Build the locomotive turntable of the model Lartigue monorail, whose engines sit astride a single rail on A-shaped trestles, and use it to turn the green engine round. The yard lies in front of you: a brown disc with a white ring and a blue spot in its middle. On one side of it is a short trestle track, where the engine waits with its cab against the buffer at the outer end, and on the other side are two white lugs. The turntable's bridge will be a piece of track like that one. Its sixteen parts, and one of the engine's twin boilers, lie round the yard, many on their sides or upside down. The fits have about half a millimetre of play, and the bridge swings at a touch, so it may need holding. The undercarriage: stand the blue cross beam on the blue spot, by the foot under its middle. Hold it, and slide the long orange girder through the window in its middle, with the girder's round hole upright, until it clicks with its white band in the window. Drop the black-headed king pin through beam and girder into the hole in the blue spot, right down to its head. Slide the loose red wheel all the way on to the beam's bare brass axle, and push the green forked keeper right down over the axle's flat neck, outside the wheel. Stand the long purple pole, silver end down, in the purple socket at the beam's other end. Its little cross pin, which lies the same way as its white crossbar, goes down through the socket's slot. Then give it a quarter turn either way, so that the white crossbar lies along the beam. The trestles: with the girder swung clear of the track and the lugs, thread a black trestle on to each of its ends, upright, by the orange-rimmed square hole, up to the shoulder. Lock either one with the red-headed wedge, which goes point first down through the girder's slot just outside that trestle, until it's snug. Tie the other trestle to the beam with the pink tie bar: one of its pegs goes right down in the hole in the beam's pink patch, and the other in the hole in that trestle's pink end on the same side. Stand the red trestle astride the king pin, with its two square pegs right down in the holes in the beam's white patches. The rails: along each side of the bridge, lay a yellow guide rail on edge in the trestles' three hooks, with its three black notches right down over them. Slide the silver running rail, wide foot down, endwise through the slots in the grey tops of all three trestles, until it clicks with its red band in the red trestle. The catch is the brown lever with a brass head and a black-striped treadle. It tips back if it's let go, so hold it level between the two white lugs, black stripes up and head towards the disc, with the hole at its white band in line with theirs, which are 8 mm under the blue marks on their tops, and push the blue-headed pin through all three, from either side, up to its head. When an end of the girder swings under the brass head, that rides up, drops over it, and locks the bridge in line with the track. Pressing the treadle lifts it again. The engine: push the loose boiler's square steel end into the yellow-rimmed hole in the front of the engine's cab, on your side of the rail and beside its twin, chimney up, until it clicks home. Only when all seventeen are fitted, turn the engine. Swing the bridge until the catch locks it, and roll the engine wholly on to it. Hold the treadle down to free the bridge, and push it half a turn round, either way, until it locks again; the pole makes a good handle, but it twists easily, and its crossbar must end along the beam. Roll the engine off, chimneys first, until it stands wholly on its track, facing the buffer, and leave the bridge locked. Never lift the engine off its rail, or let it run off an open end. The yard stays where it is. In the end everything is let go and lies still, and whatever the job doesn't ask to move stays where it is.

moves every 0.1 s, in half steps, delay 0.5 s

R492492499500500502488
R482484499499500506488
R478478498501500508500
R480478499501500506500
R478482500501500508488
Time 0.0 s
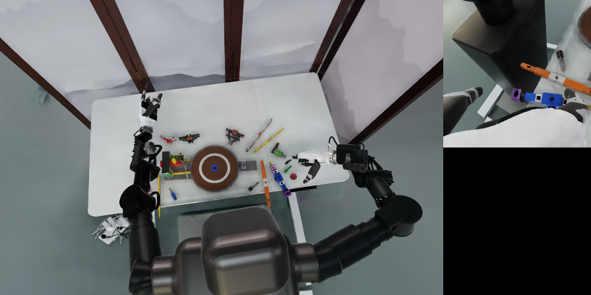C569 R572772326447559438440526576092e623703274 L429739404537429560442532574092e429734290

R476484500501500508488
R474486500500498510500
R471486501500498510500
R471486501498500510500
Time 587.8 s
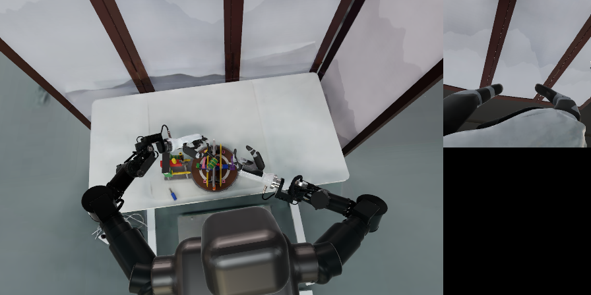C569 R517743341477478595407535485038e615729279 L484758342580532448553505585013e407712284

L485516492526520514492
L487516492526518514492
L485516492526520514492
L485516490524520514492
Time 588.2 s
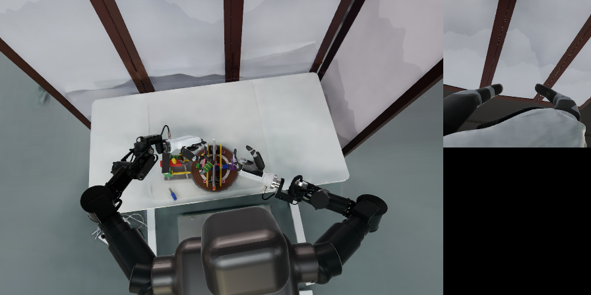C569 R517743341477478595407535485038e615729279 L480762340567550446565495576013e406711284

L493506495513510506492
L493506495515512507492
L487516494524518512492
L485518492526520514492e489502490
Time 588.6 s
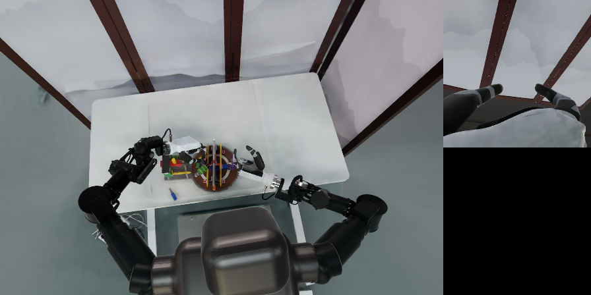C569 R517743341477478595407535485038e615729279 L477767338553567448576490564013e405709283

L483516491526520514492e490502488
L484520489524518512492
L484520489522518512492
L491512492513510508492
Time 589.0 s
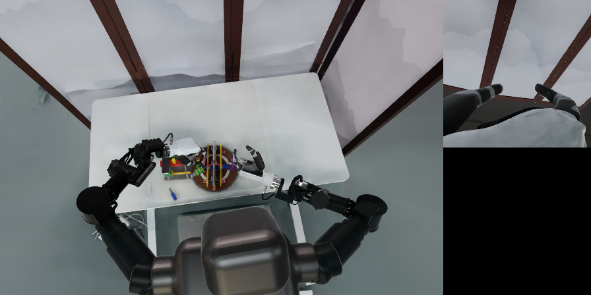C569 R517743341477478595407535485038e615729279 L475770337541578453584487553013e404708282

L491510494513510506492
L488512496519514509492
L489512494515512508492
L488508496513510508492
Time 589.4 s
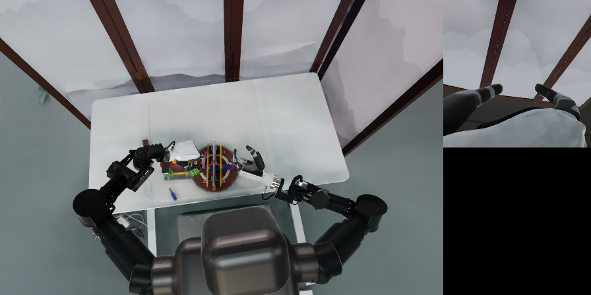C569 R517743341477478595407535485038e615729279 L471774335526590465592488538013e402708280

L488508498515510508492
L490506498515510507492
L492504497511508506492
Re501508494 L492504499509508506492e500484500
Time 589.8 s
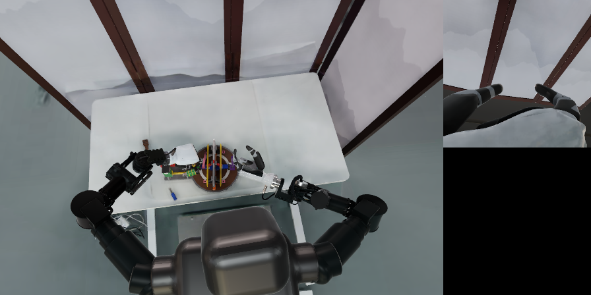C569 R517743341477478595407535485038e615729279 L469776334518595474596490528013e401707279

Re501508494 L492504501511508506492e500482500
R500506498 L493498503513508506492
L494498501512506504492
L492500501510506504492
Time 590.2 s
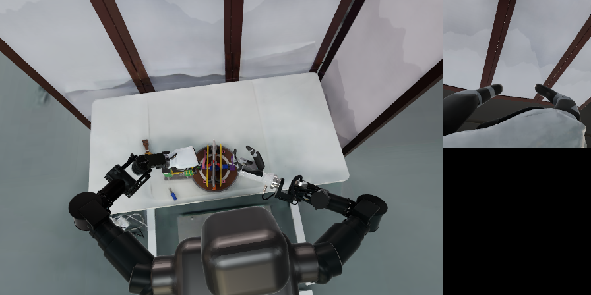C569 R517743341477478595407535485038e615729279 L467778334510598483598493519013e400706278

L494502501506504503492
L496500499504502503492
L494498501
L492498501504502501492
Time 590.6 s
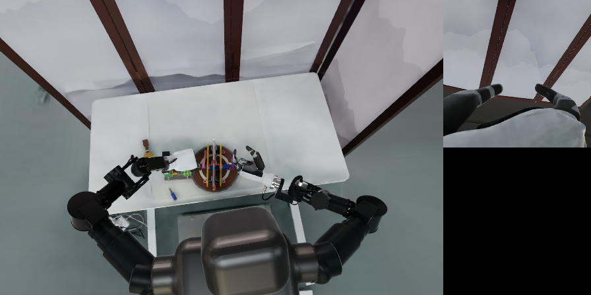C569 R517743341477479595407535485038e615730278 L465779333505599490599496513013e400704277

L492500501504502503492
L492500501504502503492e502486502
L492500501e502486502
L493494505504502501492
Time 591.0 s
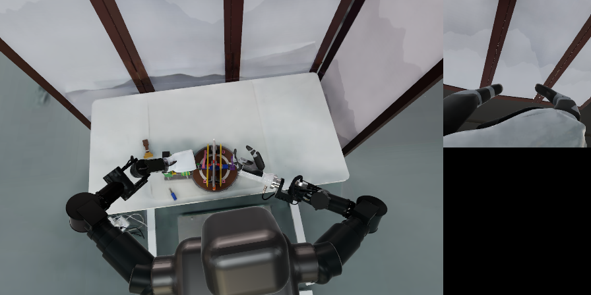C569 R517743341477478595407534485038e615730278 L464780333503600493599498510013e399704276

L493496503504504501492
L494498501
L495498503
hold
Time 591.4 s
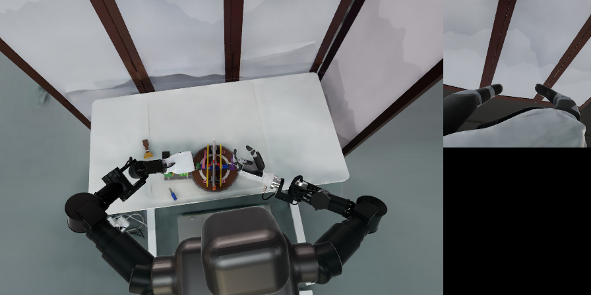C569 R517743341477478595407535485038e615730278 L462780332501600495600499508013e399703276

hold
hold
L496498501498498498492
L490498500495498495492
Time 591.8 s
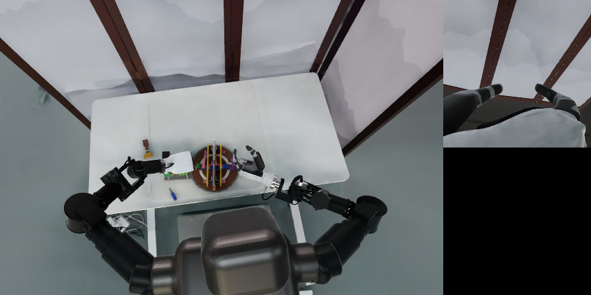C569 R517743341477478595407535485038e615730278 L461780333501600497600499506012e399702276

L488500500
L488502500
L488500498
L488500500
L488502500e504488503
L488502500e504486503
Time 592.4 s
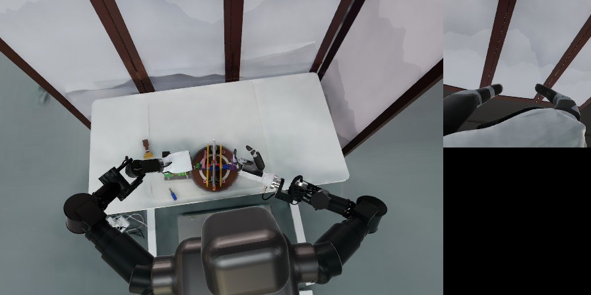C569 R517743341477478595407535485038e615730278 L460779333503600495600498507012e398702275

L492500501
L498498502
hold
hold
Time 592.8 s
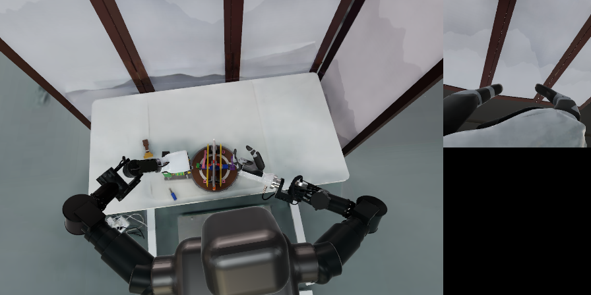C569 R517743341477478595407535485038e615730278 L458779332504600495600497507012e398702275

L494498501
L488498502498500500492
L488500502
L488502502498498502492
L488500502
L492500501
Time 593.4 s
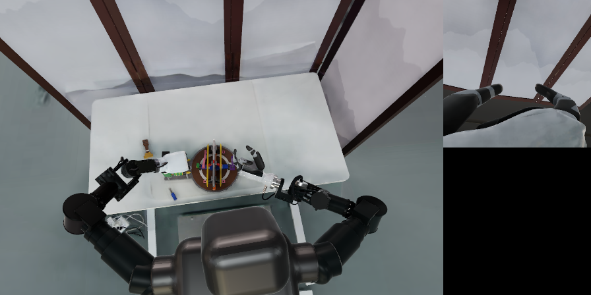C569 R517743341477478595407535485038e615730278 L456780332503600495600497507012e398700275

Le503490505
Le505490505
hold
hold
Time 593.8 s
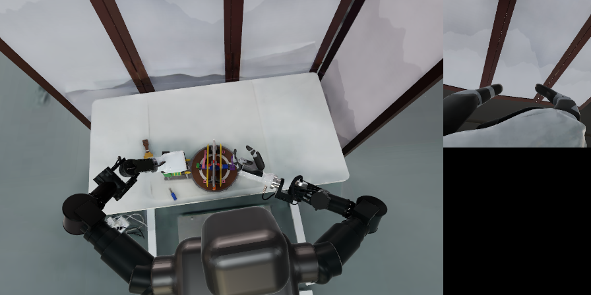C569 R517743341477478595407535485038e615730278 L454780332503600493600497507012e398700275

hold
hold
hold
hold
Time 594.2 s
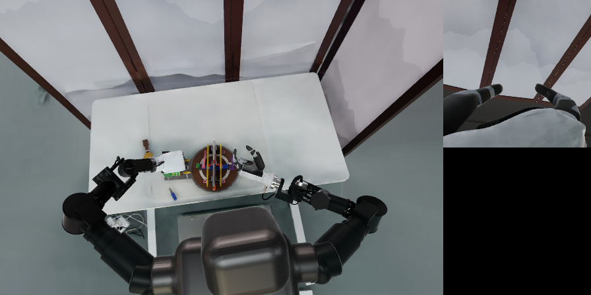C569 R517743341477478595407535485038e615730278 L453780332503600493600498508012e398699275

hold
L500500500500500500514
L500500500500500500507
L498496498500500500517
L497494495500500500515
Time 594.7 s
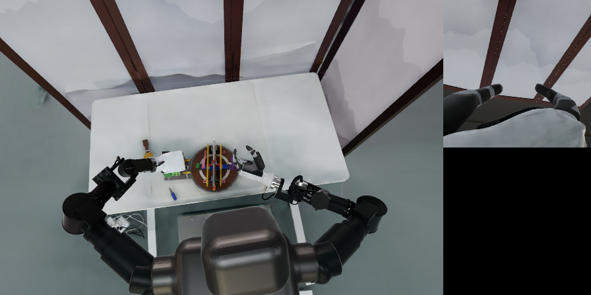C569 R517743341477478595407535485038e615730278 L453780332503600493600498508012e398699275

L498488489500500500509
L498482486
L497472483498496498500e493470483
L497466481498492498500e490466476
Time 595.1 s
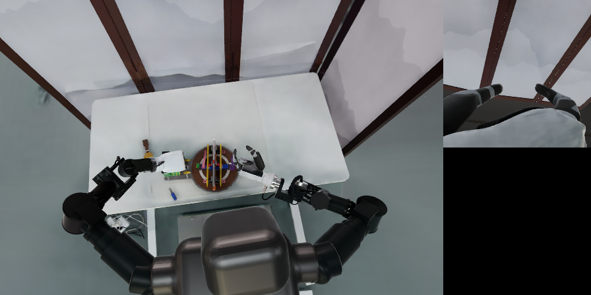C569 R517743341477478595407535485038e615730278 L453779332503600493600498508016e398698275

L497456491497480493500
L495458495494470489500
L490458500494468489500
L487456506492468489500
